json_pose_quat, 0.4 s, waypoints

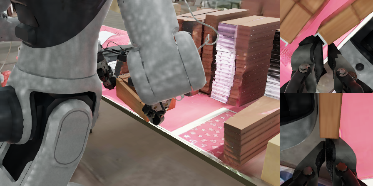R 181 -135 19, 8 40 -91, 98 -19 0, 0. L 223 146 43, 28 -29 -91, -74 -67 -1, 0. Camera -411 -757 478, 60 70 -39, 75 -66 0
{"right": {"position": [0.181, -0.135, 0.019], "rotation": [0.130, -0.753, -0.625, -0.160], "gripper": 0.000}, "left": {"position": [0.223, 0.146, 0.043], "rotation": [0.078, 0.894, -0.396, 0.193], "gripper": 0.000}}

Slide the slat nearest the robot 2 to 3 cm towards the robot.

{"right": {"position": [0.180, -0.131, 0.027], "rotation": [0.140, -0.733, -0.646, -0.162]}, "left": {"position": [0.202, 0.139, 0.049], "rotation": [0.080, 0.904, -0.369, 0.199]}}
